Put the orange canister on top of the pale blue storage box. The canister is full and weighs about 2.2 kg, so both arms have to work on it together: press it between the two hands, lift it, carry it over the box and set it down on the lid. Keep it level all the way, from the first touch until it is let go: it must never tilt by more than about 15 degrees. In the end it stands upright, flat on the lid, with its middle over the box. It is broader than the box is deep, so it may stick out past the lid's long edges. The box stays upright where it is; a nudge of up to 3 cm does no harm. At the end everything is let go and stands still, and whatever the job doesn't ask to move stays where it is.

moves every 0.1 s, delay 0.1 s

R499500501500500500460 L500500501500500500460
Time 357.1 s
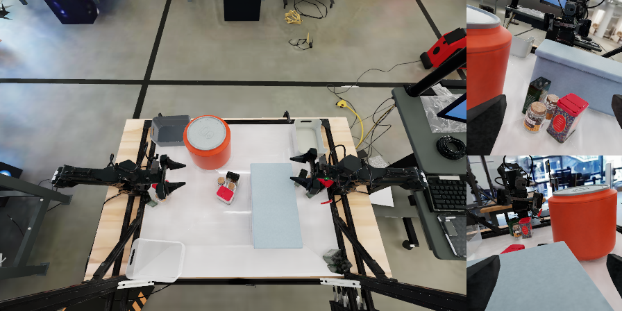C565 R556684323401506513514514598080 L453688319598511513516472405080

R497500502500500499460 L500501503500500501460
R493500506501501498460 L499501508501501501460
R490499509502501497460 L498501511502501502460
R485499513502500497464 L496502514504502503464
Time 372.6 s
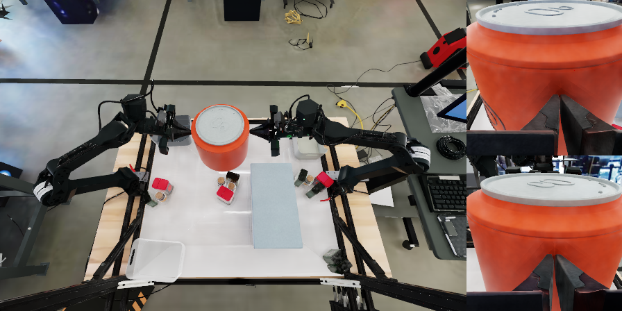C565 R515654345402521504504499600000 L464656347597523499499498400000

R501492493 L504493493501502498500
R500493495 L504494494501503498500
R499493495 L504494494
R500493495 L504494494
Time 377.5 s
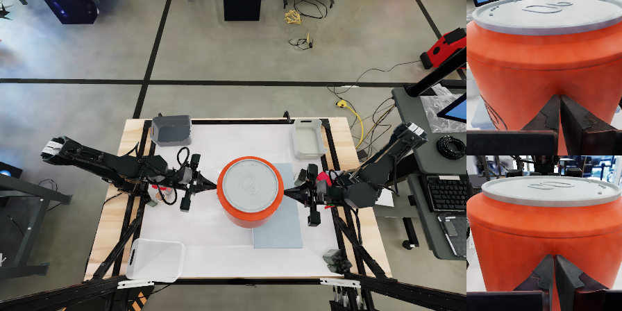C565 R539654291403521511511500599000 L488657297596525490490500401000

R499494502 L501490499499500497500
R499494502 L501489500499500497500
R499494503 L502489500499500497500
R499495502 L502489500499500496500
R499494502 L501489500499499496500
R499495502 L501490500500500497500
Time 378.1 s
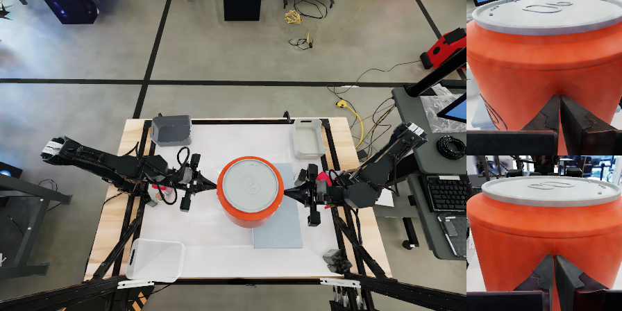C565 R539654291403521511511500599000 L488657297596525490490500401000

R499494502 L501489500499500497500
R499494502 L501489500499500496500
R499494502 L501489500499500496500
R499495502 L501489500499500497500
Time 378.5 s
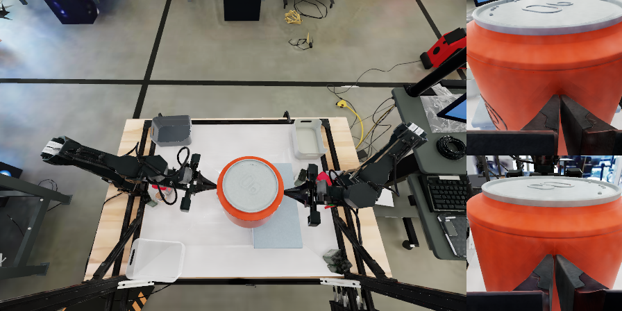C565 R539654291403521511511500599000 L488657297596525490490500401000

R499495502 L501489500499500497500
R499495502 L501488499499500496500
R499494502 L501489500499500497500
R499495502 L501489500499500497500
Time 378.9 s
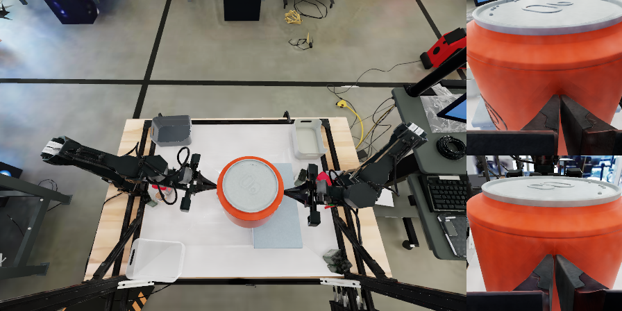C565 R539654291403521511512500599000 L488657297596525490490500401000

R500495501 L503488498499500496500
R502494500 L505490498499500496500
R507495498 L510489496499500497500
R511496497 L514488495499499497500
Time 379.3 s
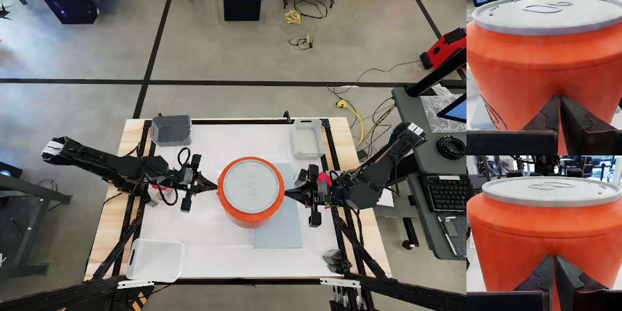C565 R540653290403521511511500599000 L489657297596525490490500401000

R517497497 L520487494499500496500
R520496497499501500500 L523488494499500496500
R523497499 L526488496499499496500
R524498501 L526488497499499496500
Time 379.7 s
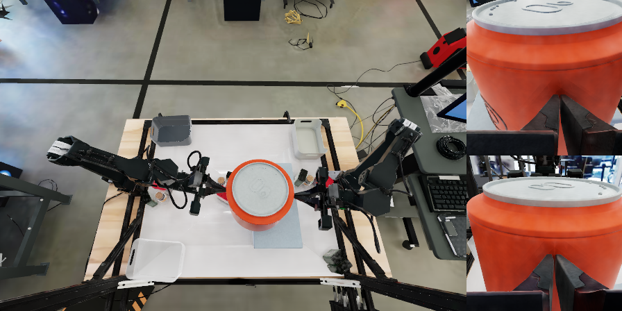C565 R548653288403521511511500599000 L497657294596525490490500401000

R523501501 L525489499499499496500
R521502502 L524491500499499496500
R518504503499501500500 L521493500499500496500
R516504504 L518494500499500496500
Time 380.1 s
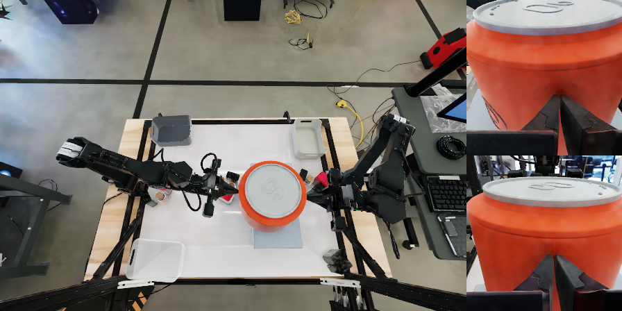C565 R557655288403521510510500599000 L506659294596525491491500400000

R513505504 L515494501499499496500
R510505503 L512493500499499496500
R505503503 L508492500499500496500
R503502502 L505492501499500496500
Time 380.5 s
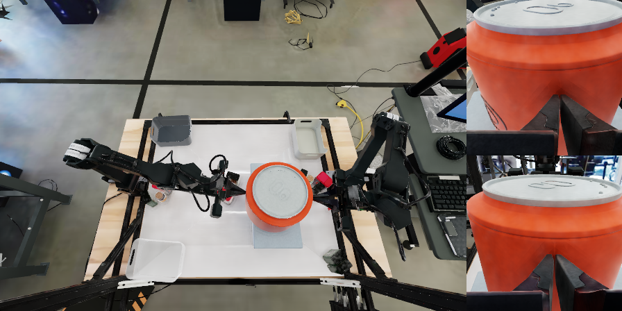C565 R562658288403522509510500600000 L511661294597524491491500400000

R501500502 L503493501499500497500
R500499503 L503493500499499497500
R499500502 L501495500
R499501502 L501498500500500498500
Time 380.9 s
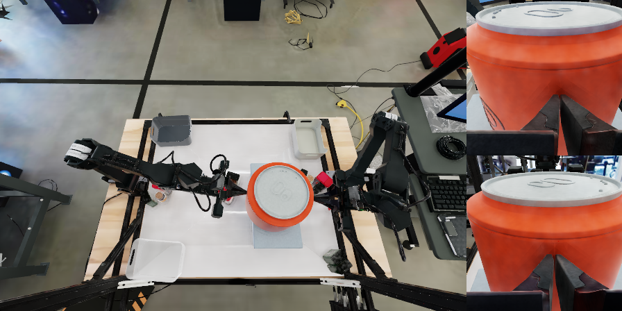C565 R563659288403522509510501600000 L511661294597523491491500400000

R499501502 L501498500
R499500502500501500500 L502496501
R500500502 L502498501500500500500
R500500502 L501499500
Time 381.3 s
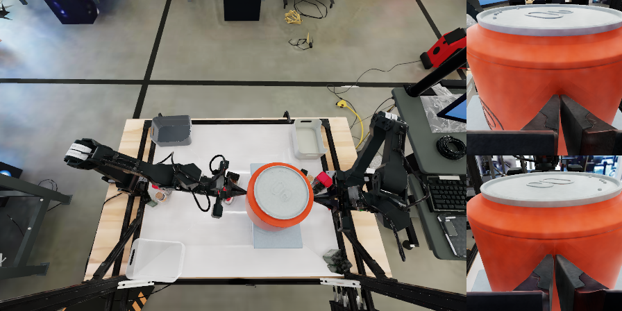C565 R563660288403521509510502599000 L511661294597522491491500400000

R500501501501500500500 L501501500
L501502501500500500500
hold
hold
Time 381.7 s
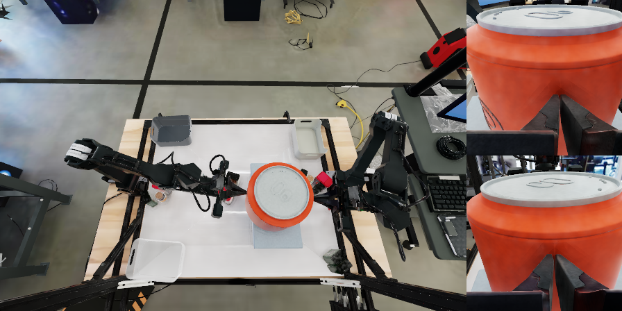C565 R563660288403521509510502600000 L511661294597521491490500400000

hold
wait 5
R502501501501500500540 L498502500500499501540
R504502500501500499540 L495502499500500501540
R510500499501500499540 L490501501500500501540
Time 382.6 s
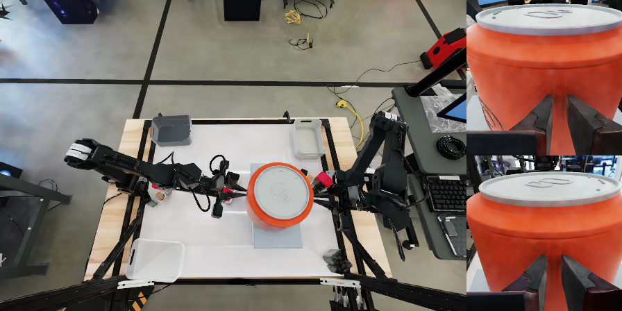C565 R563660288403521510510500599018 L511662294597522491491500400020

R514498498499500500540 L485500501500500501540
R510497499499500501538 L490499501500500500537
R509495499500500500524 L490496501500500500523
R512492498501500500509 L487493501500500500508
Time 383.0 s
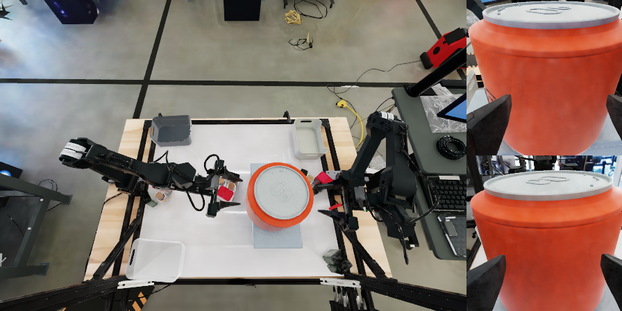C565 R567659288403521510510501599074 L507661294597523491491500400075

R512489500 L488490500
R508488500 L492490500
R503493499 L496493500
R501497499 L498497501
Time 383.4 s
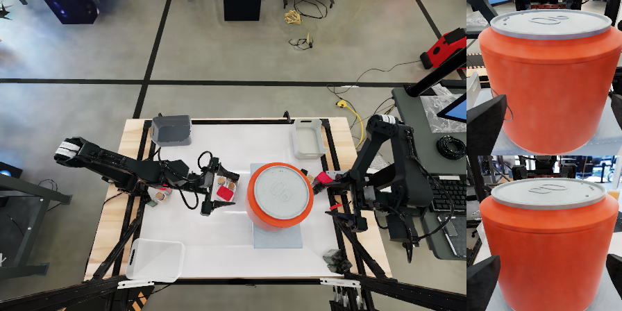C565 R571656287403521510510500599079 L503657295597523491491500400080

R500500500
hold
hold
hold
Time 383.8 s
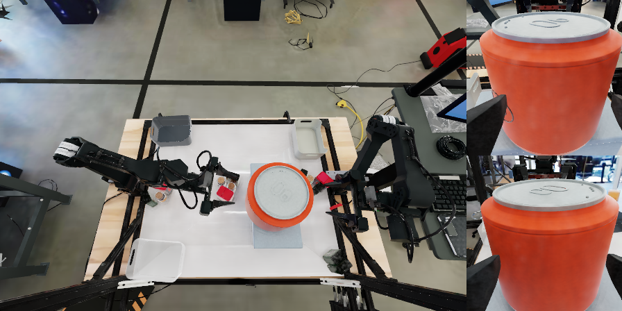C565 R571655287403521510510501599079 L503657295597522491491500400080

hold
hold
hold
hold
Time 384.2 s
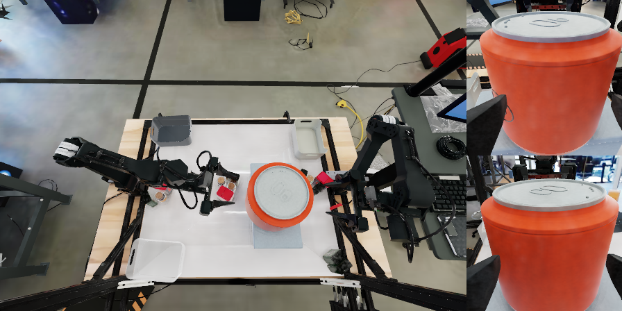C565 R571655287403521510510500599079 L503657295597523491491500400080

hold
hold
hold
hold
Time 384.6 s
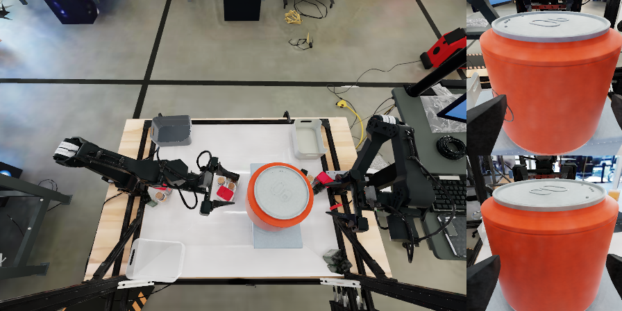C565 R571655287403521510510500599079 L503657295597523491491500400080

hold
hold
hold
hold
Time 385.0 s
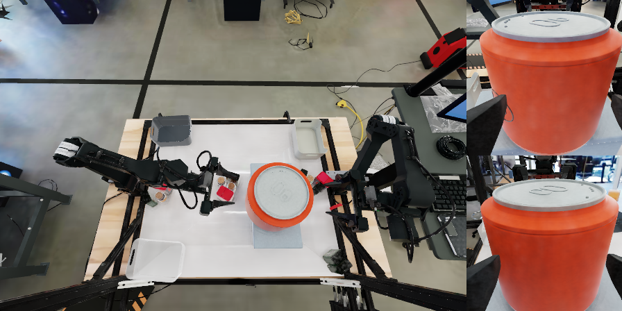C565 R571655287403521510510501599079 L503657295597523491491500400080

done
